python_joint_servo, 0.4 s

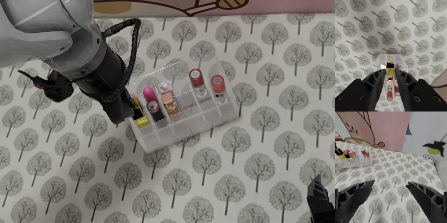R joints -117 -78 123 -135 -2 50 48, 363 -304 132, 79 20 -58, 27 -96 2, 79. L joints -29 -87 58 -78 69 -41 23, 475 26 106, 6 -10 -99, 89 46 1, 20. Camera 170 -217 713, 42 26 -87, 14 -97 -21
right.servo_j([-2.041, -1.364, 2.151, -2.353, -0.043, 0.874, 0.829])
right.gripper.move(0.079)
left.servo_j([-0.503, -1.518, 1.019, -1.359, 1.208, -0.720, 0.394])
left.gripper.move(0.020)

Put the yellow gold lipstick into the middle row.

left.servo_j([-0.482, -1.554, 1.057, -1.347, 1.176, -0.682, 0.387])
left.gripper.move(0.000)
